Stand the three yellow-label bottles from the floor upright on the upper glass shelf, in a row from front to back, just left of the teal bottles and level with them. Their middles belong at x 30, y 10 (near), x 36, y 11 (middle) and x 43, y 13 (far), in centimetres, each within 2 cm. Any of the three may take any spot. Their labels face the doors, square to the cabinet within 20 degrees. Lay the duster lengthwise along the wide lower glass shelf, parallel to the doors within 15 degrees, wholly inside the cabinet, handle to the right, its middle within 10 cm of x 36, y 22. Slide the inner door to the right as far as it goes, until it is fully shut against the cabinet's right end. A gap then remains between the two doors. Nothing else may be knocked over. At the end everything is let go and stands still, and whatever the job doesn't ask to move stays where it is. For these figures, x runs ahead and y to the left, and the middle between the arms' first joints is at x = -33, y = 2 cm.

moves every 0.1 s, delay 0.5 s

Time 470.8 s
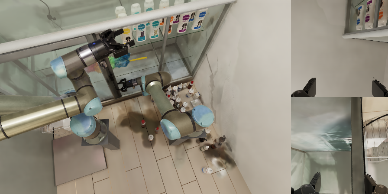C565 R431837430405529486514499401070 L489618376582500557444508582087

R504498507
R504498507
R504498507
R503498507
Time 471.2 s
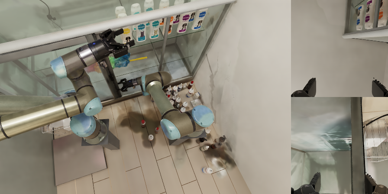C565 R432837430405529486514499401070 L489618376582500557444508582087

R502498507
R501498506
R501498506
R501498506
